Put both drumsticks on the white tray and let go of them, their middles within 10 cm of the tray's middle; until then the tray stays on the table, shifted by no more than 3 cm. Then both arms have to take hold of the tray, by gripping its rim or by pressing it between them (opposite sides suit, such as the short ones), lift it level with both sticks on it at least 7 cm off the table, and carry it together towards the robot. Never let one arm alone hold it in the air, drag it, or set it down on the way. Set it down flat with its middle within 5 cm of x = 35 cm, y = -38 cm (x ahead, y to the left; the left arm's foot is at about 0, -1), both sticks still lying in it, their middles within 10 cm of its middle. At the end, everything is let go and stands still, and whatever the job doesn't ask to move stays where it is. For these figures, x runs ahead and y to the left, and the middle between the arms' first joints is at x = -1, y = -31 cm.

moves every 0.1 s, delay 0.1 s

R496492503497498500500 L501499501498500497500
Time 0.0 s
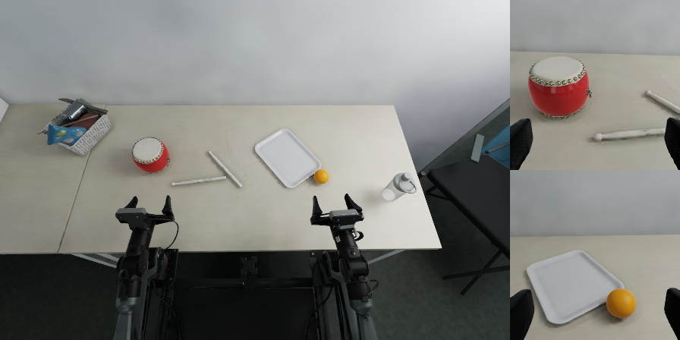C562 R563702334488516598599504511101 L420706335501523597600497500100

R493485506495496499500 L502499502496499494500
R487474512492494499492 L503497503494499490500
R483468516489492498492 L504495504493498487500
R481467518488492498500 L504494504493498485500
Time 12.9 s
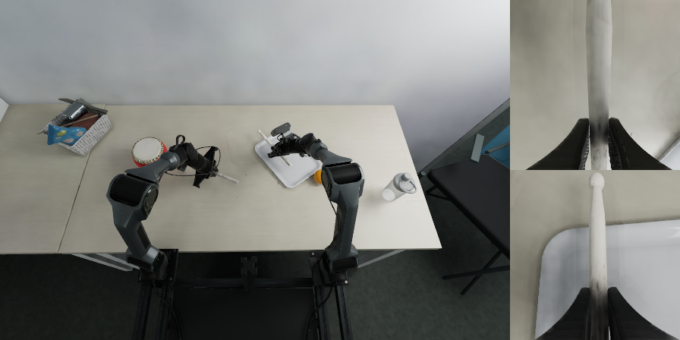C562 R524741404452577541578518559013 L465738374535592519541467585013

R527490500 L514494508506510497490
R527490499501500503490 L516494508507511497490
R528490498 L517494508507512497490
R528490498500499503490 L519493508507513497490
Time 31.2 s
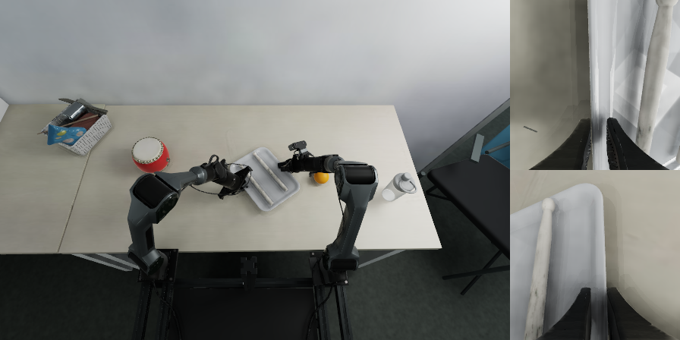C562 R529745386431565532571550550013 L495746361548586517570451552011

R498500506506497500490 L502502505504501499490
R498498506506497501490 L502501505504501499490
R498497506506498501490 L502499505504501499490
R498499505505498501490 L502500504503500499490
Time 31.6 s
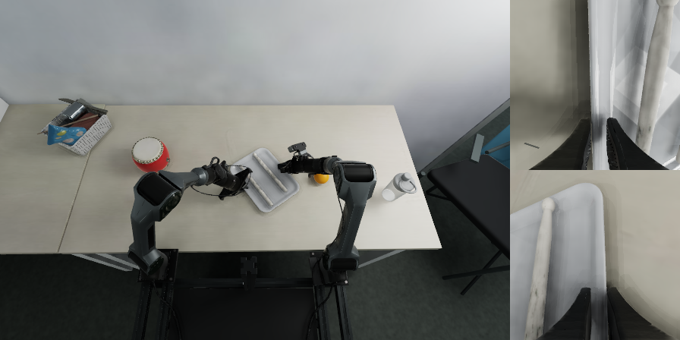C562 R530748387431564533571549551013 L495749362548586519570450551011

R498501504504498500490 L502501503
R499503503503498500490 L502502502
R499503502503498500490 L502502502
R498503502502498500490 L502501502
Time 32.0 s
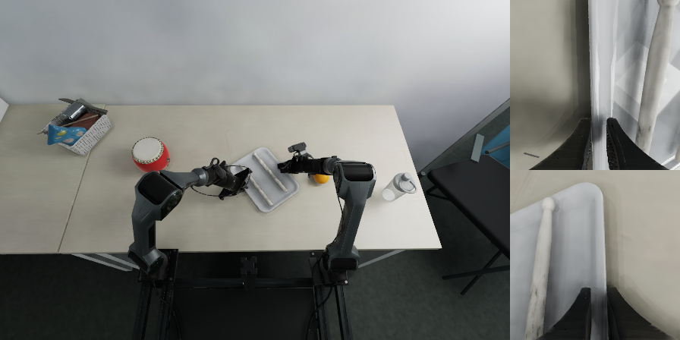C562 R530748388431563535570548552012 L495750363549585520570448550011

R498503501502498499490 L501501501
R498503501 L501501501
R498503501 L501501501
R498503501 L501501501
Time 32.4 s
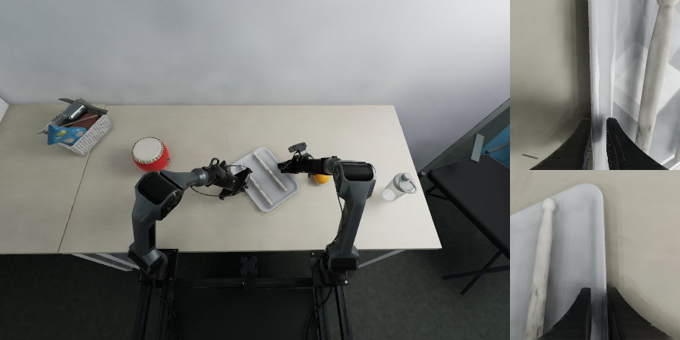C562 R530748388430563535570548553012 L495750363549585520569448549010

R498503501 L501501501
R498503501 L501501501
R498503501 L501501501
R499501500502498499514 L501500500500500500514
R500498500502498499507 L500498500500500500509
R500497500502498499510 L500497500500499500511
R503498501 L498498498499499500505
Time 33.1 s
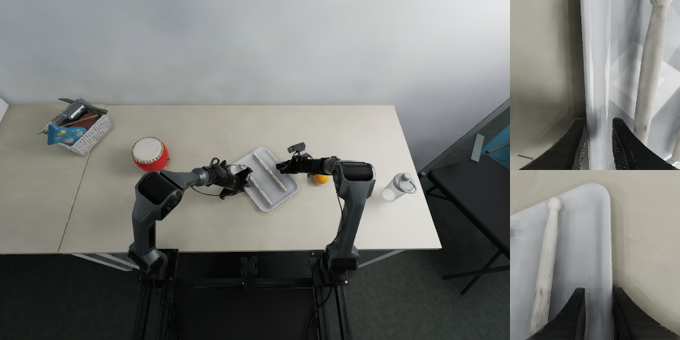C562 R529748387430562534569548555021 L496749363550584521569447549020

R503499502 L498498498
R504499502 L497499498
R506494504 L495493495
R508488506 L493487493
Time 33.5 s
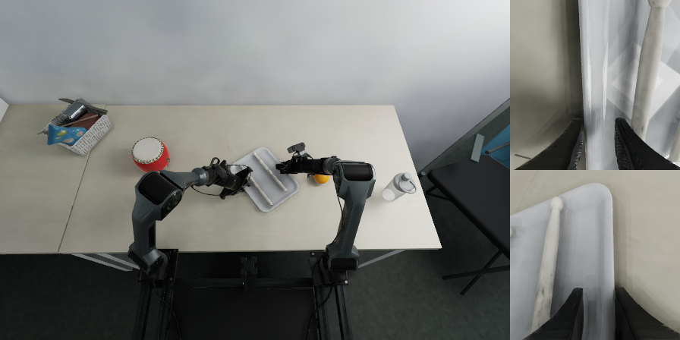C562 R528748387429562534568548555024 L496749364550584521568447550023

R516474509500501499509 L485474486500501500510
R523460512501502499509 L480460483500501500510
R528453510502503500509 L477455483501501499509
R528449507504503502505 L476457483501501499505
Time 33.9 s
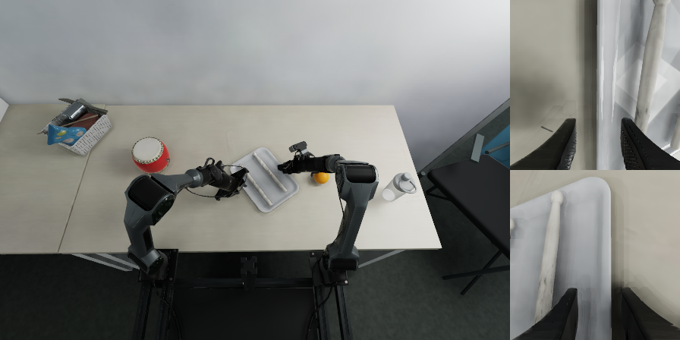C562 R532745386431566530569548555034 L491743360548585520569449550033

R522457505504502502500 L480469486501501499505
R517466505504502502500 L486477490
R511474506504502502500 L492484494
R507477508505502502500 L496488496
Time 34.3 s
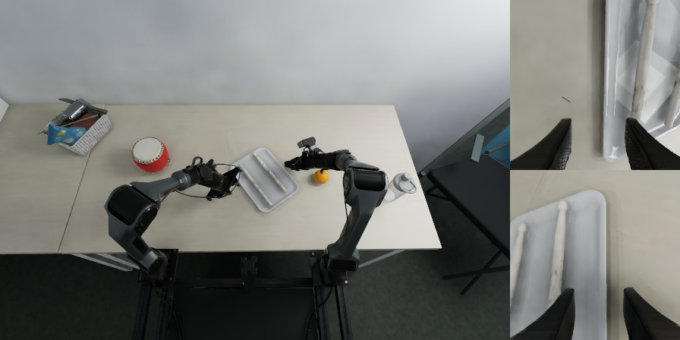C562 R538737385431566530569548554037 L485735356549585520570448550039

R505480509505502502500 L498490498
R505481509504502502500 L499490498
R505481509504502502500 L499490498
R505481509504502502500 L499490498
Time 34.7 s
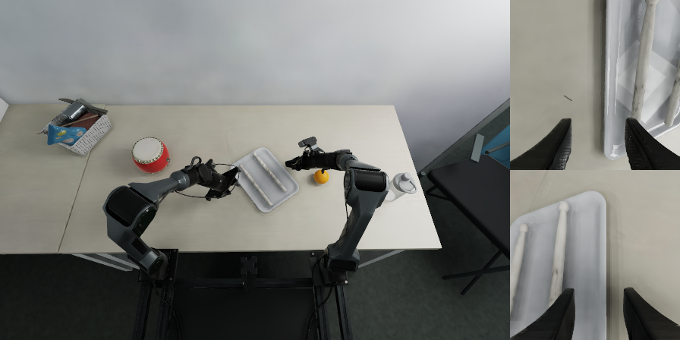C562 R538736385430565530569548554037 L485735356549585520570448550039

R503484508504502502500 L499493499
R502489506503501501500 L499496500
R501494504
R500497503
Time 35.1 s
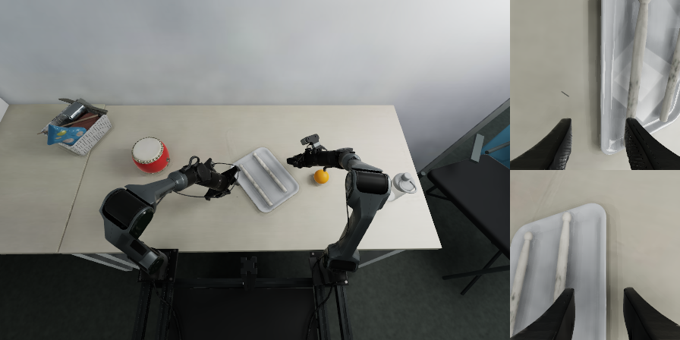C562 R539733386430564533569547555037 L484733356550584521569447549039

R500498502
hold
hold
hold
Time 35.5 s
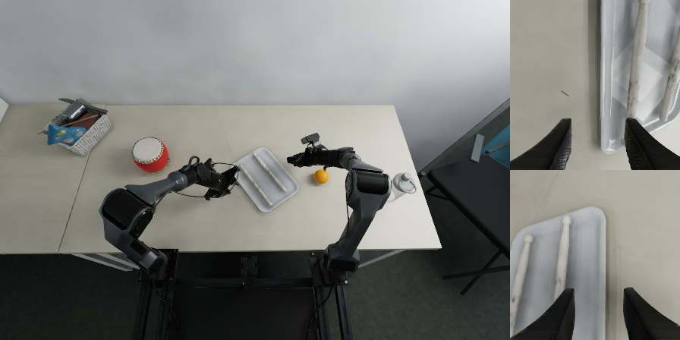C562 R539732387430563533569547555037 L484733356550584521569447549039

hold
hold
hold
hold
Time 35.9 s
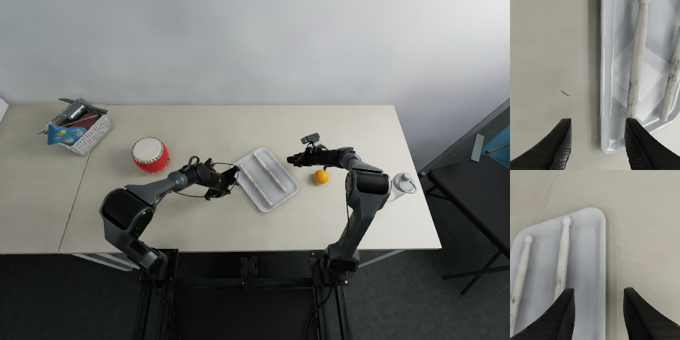C562 R539732387430563533569547555037 L484733356550584521569447549039

hold
hold
hold
hold
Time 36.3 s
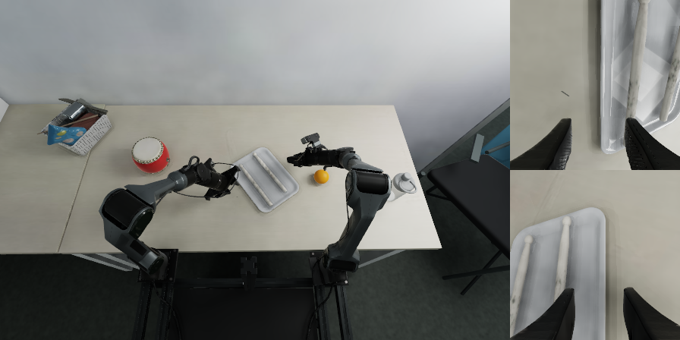C562 R539732387430563533569547555037 L484733356550584521569447549039

done
